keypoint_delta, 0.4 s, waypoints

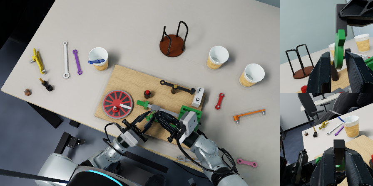R 59 772 198, -78 3 62, 60 28 75, 11. L 35 814 207, 71 -31 63, 70 27 -66, 18. Camera 944, 0 94 33, 100 0 0

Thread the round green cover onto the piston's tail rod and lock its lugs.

R500500500506503508494497492 L503499504495499505504503497
